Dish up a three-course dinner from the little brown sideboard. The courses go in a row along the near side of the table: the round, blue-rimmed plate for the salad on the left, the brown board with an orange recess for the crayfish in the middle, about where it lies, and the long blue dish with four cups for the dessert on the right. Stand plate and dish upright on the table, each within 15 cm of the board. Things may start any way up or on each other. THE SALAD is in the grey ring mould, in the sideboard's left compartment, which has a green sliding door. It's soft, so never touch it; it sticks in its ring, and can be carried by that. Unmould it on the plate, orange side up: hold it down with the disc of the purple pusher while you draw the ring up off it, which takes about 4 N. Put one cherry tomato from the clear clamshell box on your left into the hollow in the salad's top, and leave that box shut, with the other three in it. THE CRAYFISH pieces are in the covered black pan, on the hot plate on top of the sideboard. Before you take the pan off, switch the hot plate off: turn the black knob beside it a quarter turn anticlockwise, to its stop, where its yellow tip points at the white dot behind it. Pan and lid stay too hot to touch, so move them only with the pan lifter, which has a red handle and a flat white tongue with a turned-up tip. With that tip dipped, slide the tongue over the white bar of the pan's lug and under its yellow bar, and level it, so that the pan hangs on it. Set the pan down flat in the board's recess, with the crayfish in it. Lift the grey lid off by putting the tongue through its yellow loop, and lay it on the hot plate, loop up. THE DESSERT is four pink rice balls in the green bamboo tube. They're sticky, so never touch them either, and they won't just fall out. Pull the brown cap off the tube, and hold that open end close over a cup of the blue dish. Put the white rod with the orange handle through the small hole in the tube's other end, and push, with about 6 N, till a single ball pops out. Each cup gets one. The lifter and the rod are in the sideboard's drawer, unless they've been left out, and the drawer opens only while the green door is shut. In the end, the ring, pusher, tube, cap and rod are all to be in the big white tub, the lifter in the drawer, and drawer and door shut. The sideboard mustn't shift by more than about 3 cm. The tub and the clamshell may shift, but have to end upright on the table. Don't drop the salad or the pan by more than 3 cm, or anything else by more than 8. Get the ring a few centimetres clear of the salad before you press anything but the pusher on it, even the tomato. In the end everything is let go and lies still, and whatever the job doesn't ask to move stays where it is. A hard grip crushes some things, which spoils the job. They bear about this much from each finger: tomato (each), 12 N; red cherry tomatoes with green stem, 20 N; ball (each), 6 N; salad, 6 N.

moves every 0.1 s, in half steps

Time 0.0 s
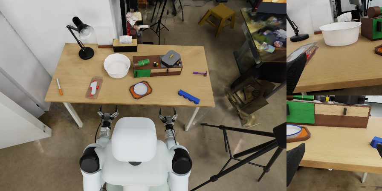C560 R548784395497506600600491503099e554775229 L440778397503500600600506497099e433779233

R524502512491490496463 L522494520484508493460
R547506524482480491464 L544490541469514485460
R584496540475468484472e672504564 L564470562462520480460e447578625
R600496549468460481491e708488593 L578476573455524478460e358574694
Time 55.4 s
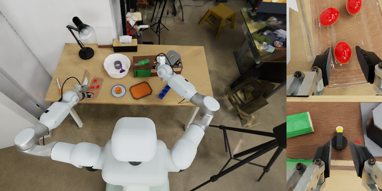C560 R529767484490564576599500513030e597720359 L395803432517579558596499473035e355717306

L500500500500500500495
L500500500500500500495
L500500500500500500495
L500500500500500500495
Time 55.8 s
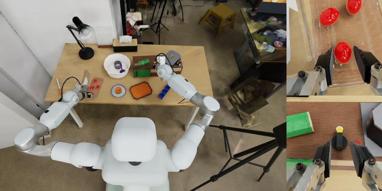C560 R529767484490564576599500513030e597720359 L395803432517579558596499473028e355717306

L500500500500500500495
L500500500500500500495
L500500500500500500495
hold
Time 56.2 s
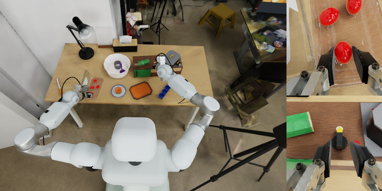C560 R529767484490564576599500513030e597720359 L395803432517579558596499473025e355717306

hold
L500474500500500500508
L502448500
L518436507504500499500
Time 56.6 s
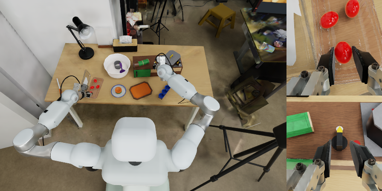C560 R529767484490564576599500513030e597720359 L396798432517580558596499473025e355716305

L532444510506500499500
L567466508506502499500
L590478512510504498500
L624486514511506496500
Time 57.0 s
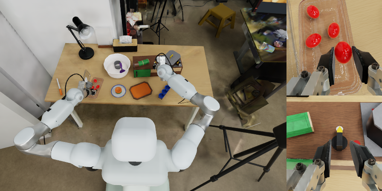C560 R529767484490564576599500513030e597720359 L408792434518576562596500473025e356717309

L635490514509504496500
L645488515509506496500
L641486515511506496500
L624490512509504496500
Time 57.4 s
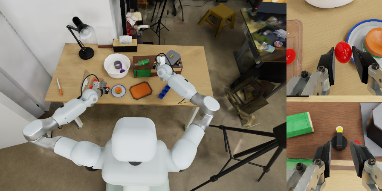C560 R529767484490564576599500513030e597720359 L435790438520571567596499472025e360721321

L612492510509504496500
L583492509508504497500
L564496505
L535510504
